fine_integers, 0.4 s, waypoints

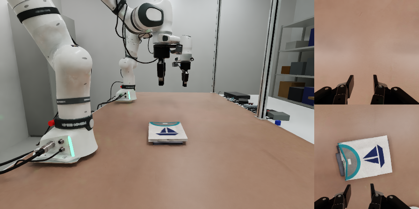R 319 -315 262, 0 0 -100, -9 -100 0, 40. L 487 176 202, 0 0 -100, -7 100 0, 39. Camera 331 -1159 340, -4 98 -21, 100 4 0
31884,-31530,26230,31342,-1438,-74,4031,48701,17608,20212,1142,-31383,63,3941

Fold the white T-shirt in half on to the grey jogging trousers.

32013,-31660,26034,31325,-1419,-1,3982,48582,17701,20137,1162,-31391,-22,3991
